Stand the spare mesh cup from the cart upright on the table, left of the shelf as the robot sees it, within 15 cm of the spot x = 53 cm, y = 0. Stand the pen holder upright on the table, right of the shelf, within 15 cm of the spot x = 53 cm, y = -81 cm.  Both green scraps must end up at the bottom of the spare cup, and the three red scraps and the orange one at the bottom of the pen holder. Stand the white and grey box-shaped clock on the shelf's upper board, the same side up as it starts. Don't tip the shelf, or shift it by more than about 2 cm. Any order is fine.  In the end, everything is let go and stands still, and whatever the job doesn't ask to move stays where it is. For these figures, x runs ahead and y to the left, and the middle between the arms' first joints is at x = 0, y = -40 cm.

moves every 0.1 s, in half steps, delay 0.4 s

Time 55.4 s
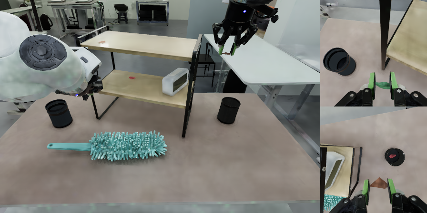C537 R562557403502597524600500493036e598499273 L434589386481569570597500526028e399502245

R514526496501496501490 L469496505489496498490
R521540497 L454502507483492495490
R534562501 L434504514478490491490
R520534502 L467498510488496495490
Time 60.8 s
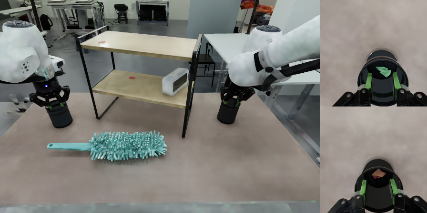C537 R581616408500597523600500499042e598501289 L395615395488598519585500552035e395501276

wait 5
R500468494 L502470494
R499436486 L508440488
R496400475501494501500 L510406480
R488392471501490501500 L511400478
R476396476504484501500 L510420482499500499529
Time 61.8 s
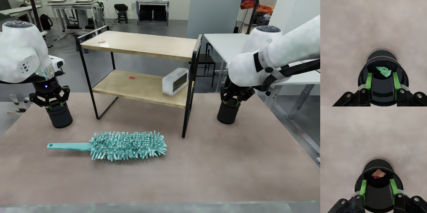C537 R581615408500597523600500499042e599501286 L396614395488597519585500552035e394501273

R466398481507478501500 L509440487499500499529
R465416485506482502500 L505474494499500499526
R471432485503486503500 L504492498499500499518
R471442490503486503500 L503504500499500499509
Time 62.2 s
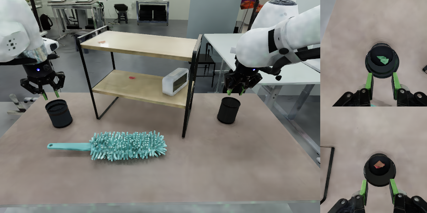C537 R579593404499597526600499506042e600499274 L397594391488597520585500552039e392500264

R480462493503490503500 L503502503
R480460490501490501500
R473450492503488503500
R464432489503486503500
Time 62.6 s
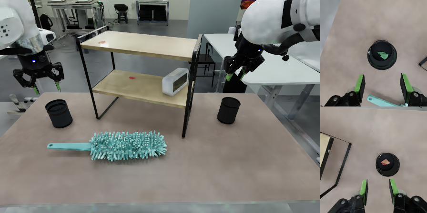C537 R572577402495595530598500518042e601499266 L398591389488597519585500553065e392500261

R478456489501490501500
R477464493501490501500
R468454493503488503500
R460434491504486504500
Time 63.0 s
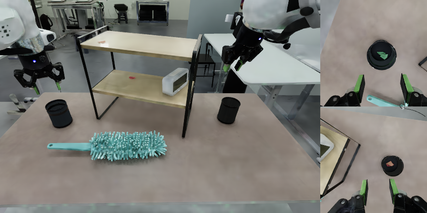C537 R566566401491594533597500526042e602500264 L398591390489597519585500553065e392500262

R477458490501490501500
R474466493503490503500
R463458494503486503500
R453438493504484504500
